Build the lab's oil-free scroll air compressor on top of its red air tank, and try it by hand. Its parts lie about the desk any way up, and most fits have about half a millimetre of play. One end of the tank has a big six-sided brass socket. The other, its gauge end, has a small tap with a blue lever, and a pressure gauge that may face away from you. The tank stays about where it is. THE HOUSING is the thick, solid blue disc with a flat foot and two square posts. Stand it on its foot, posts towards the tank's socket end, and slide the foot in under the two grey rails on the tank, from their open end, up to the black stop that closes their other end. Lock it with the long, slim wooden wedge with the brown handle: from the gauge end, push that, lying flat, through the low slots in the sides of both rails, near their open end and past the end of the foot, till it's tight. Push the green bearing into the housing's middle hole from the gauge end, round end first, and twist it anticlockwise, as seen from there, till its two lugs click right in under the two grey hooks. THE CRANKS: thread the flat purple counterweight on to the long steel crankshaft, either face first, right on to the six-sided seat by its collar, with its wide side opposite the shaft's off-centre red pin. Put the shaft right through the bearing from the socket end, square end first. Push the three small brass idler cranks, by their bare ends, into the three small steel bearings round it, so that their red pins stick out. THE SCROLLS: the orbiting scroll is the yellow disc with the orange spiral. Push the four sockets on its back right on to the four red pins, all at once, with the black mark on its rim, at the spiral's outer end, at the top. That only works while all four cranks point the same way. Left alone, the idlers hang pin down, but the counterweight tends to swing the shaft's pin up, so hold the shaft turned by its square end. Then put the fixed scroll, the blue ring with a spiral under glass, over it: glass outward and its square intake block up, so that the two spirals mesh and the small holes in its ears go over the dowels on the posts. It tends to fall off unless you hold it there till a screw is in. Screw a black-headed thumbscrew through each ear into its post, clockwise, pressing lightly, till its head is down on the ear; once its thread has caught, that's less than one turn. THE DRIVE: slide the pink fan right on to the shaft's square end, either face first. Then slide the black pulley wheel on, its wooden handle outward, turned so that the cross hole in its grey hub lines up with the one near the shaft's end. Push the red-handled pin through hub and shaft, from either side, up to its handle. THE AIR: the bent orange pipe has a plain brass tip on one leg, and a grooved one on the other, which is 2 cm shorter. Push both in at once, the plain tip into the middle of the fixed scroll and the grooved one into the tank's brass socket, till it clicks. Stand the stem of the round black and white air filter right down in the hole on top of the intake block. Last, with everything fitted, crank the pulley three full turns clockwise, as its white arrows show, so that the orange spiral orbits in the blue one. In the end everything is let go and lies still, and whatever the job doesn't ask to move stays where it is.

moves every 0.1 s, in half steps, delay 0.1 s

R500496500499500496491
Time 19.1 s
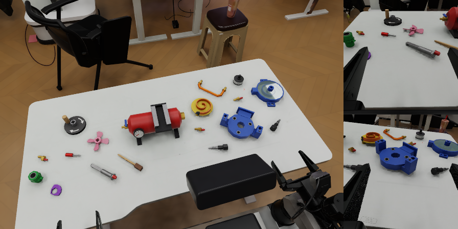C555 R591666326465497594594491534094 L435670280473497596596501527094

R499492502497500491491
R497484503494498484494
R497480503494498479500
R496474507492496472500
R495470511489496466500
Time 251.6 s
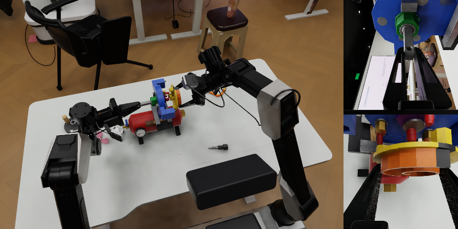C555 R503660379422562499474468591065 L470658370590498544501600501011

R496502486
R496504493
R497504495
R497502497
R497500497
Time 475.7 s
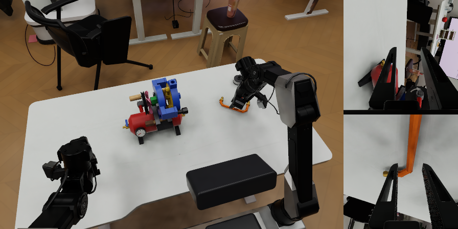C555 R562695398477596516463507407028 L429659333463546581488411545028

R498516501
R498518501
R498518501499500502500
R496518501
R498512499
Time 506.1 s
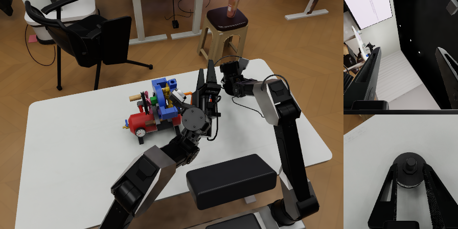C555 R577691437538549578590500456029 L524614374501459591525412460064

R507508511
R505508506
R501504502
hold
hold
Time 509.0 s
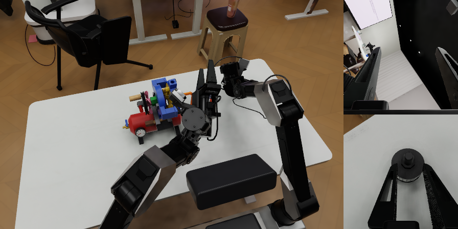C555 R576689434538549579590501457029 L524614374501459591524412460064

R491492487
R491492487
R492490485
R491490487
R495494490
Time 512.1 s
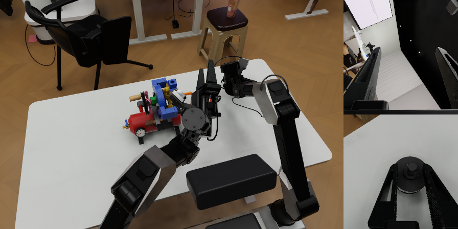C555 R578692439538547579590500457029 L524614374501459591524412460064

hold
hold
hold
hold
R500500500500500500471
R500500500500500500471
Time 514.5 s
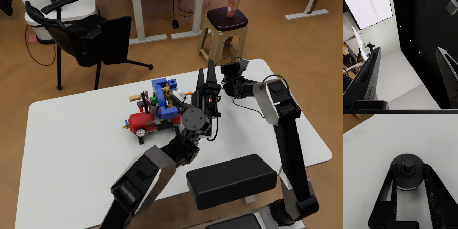C555 R577691437539548579590499456029 L524614374501459591524412460064

R486484477
R489490480
R492492485
R492492485
R492492483
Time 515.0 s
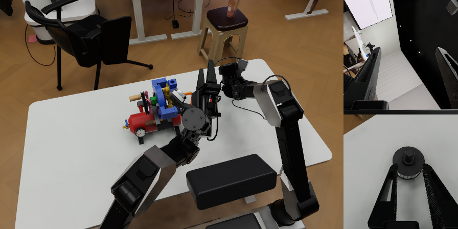C555 R575688433538547579590500457029 L524614374501459591524412460064

R491492483
R492492485
R495496490
R498498493
R497498495
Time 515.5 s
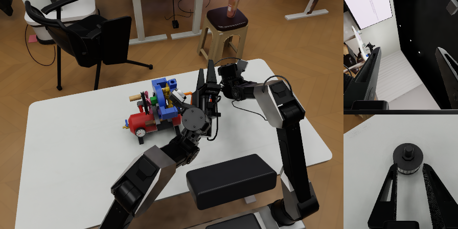C555 R574687431538547579590500457029 L524614374501459591524412460064

R497498495
R497498495
R497498495
R497498497
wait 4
R508508515
R513514527
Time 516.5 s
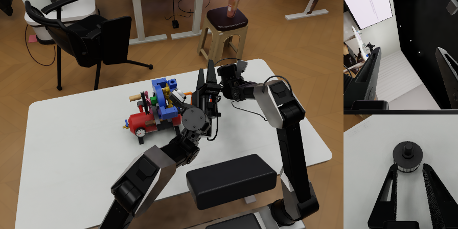C555 R574687430538547579590500457029 L524614374501459591524412460064

R516518532
R519520528
R513514520
R509510517500502500500
R508508517
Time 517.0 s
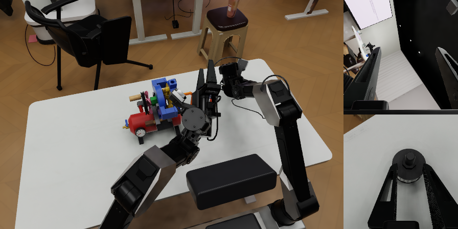C555 R576690435539547579590499456029 L524614374501459591524412460064

R510510515
R511512514
R510512515
R509510513
R506508508
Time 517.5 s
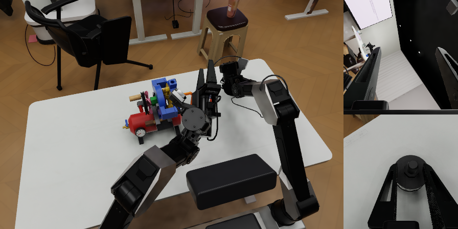C555 R577691438539547579590499456029 L524614374501459591524412460064

R505504504
R503502503
R503502503
R503502503
R503502503
hold
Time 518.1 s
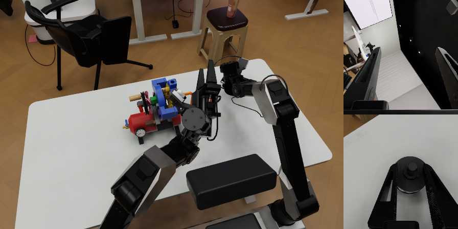C555 R577692439539548579590499456029 L524614374501459591524412460064

hold
hold
hold
hold
R500500500500502500471
R500500500500502500471
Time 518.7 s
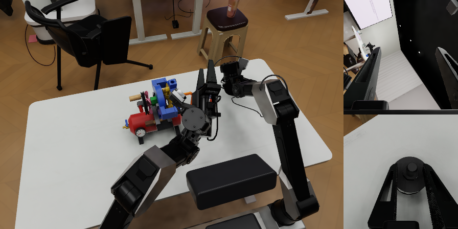C555 R578692439539548579590499456017 L524614374501459591524412460064

R500500500500500500483
R501500498500500500484
R501500498500500500484
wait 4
R500502500500500500514
R500500500500500500514
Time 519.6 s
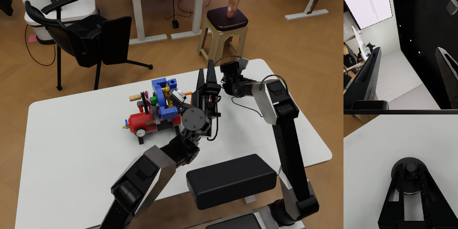C555 R578692439539547579590499456018 L524614374501459591524412460064

R500500500500500500511
hold
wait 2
R495494494
R493492488
R488486478
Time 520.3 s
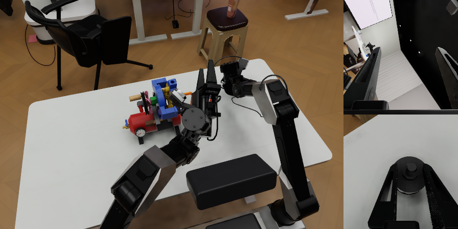C555 R578692438540548578590499455029 L524614374501459591524412460064

R485482475
R481482473
R486486477
R489490482
R491492487
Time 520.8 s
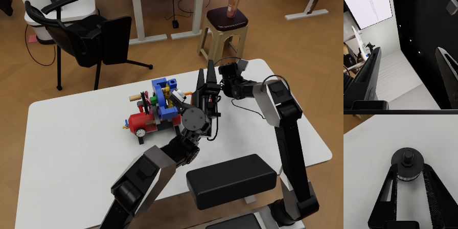C555 R575689434539548579590499455029 L524614374501459591524412460064

R491492487
R491492487
R489492486
R491492487
R494496492
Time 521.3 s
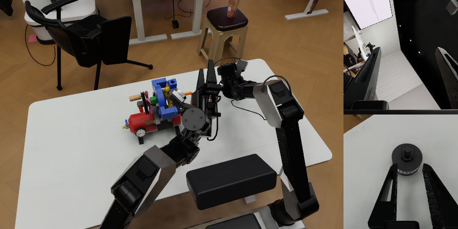C555 R574687431539548579590499455029 L524614374501459591524412460064

R497498495
hold
hold
R496496499
R496496499
hold
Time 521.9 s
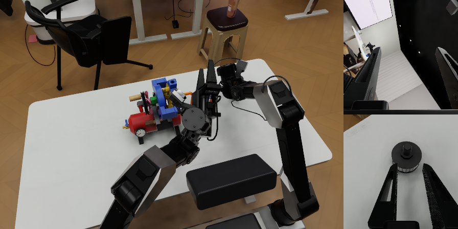C555 R574687430539548578590499456029 L524614374501459591524412460064

hold
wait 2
R506508516
R513516527
R516522532500498500500
R519524527
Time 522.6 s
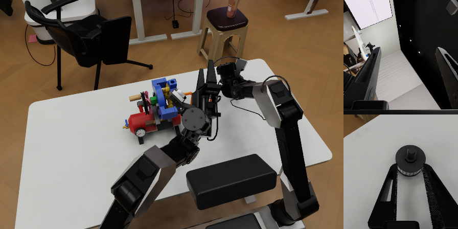C555 R574688433539547579590499456029 L524614374501459591524412460064

R515514521
R509510517500498500500
R508510515
R512512516
R512512516
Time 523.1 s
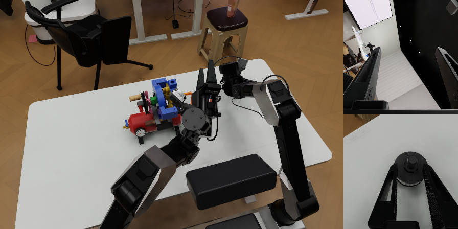C555 R576690437538547579590499457029 L524614374501459591524412460064

R512512516
R509510513
R505508510
R505504506
R503504503
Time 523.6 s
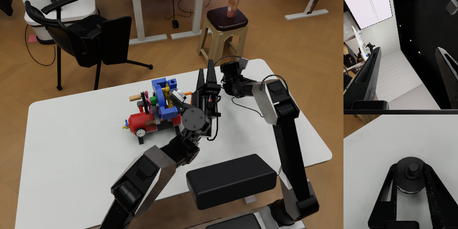C555 R577691439538547580590500457029 L524614374501459591524412460064

R504504501
R504504501
R504504501
R503504503
R502502501
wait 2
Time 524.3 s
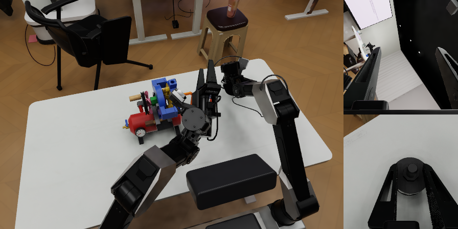C555 R578692439538547579590499457029 L524614374501459591524412460064

hold
hold
R500500500500498500471
R500500500500498500471
R500502500500500500484
R501500498501500498484
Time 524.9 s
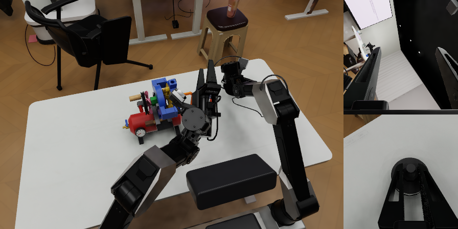C555 R577692440537547580591500458017 L524614374501459591524412460064

R500500500501500498484
hold
hold
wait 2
R500500500500500500514
R500500500500500500514
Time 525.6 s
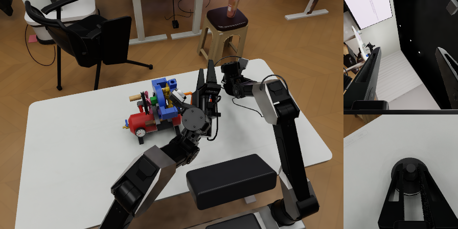C555 R577692440537547580591499458018 L524614374501459591524412460064

R498498499500500500511
hold
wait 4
R498496493
R495494488
R490486478
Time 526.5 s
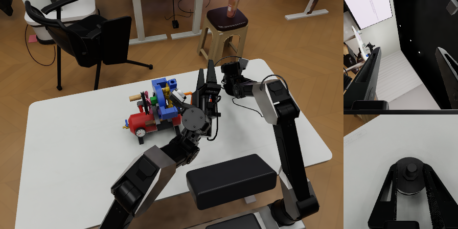C555 R578692439538547580591499458029 L524614374501459591524412460064

R483484472
R483484474
R488488478
R491492483
R494494486
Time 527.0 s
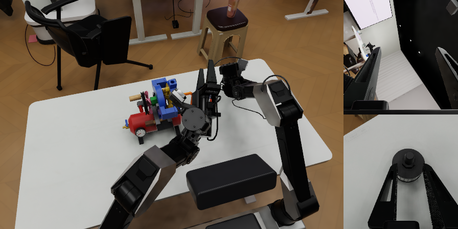C555 R575689434538547580591499458029 L524614374501459591524412460064

R491494487
R494494486
R492492485
R493494488
R494496492
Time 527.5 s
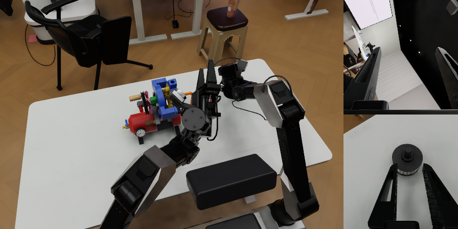C555 R574687431538547580591499458029 L524614374501459591524412460064

R497500495
hold
hold
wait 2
R504508514
R511514526500498500500
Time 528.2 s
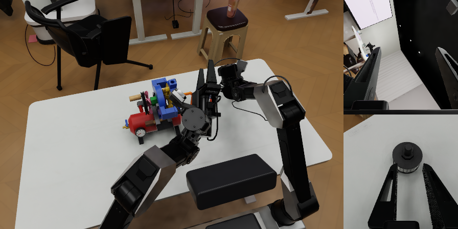C555 R574687431538547580591499458029 L524614374501459591524412460064

R514518531500496500500
R517518526
R513512520
R508508517
R508508517
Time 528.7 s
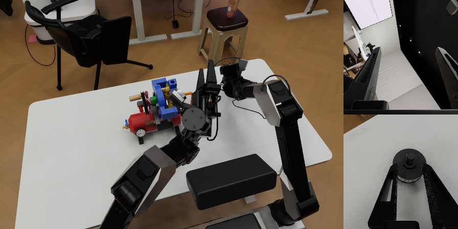C555 R575690435536547580591498459029 L524614374501459591524412460064

R509510517499498502500
R509510517
R509508517
R507506512
R504504507
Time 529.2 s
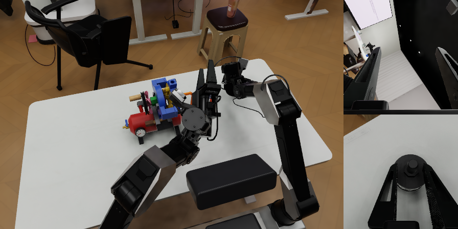C555 R577692439535548580592499460029 L524614374501459591524412460064

R505502506
R503502505
R503502505
R503502505
R503502503
hold
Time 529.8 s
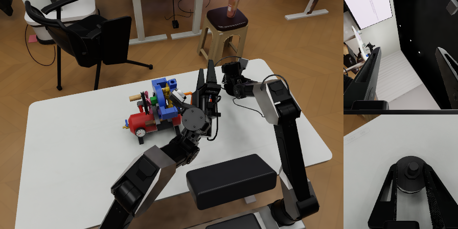C555 R577692439535548581592499460029 L524614374501459591524412460064

hold
hold
hold
R500500500500498500471
R500500500500500500471
R501500498500500500484
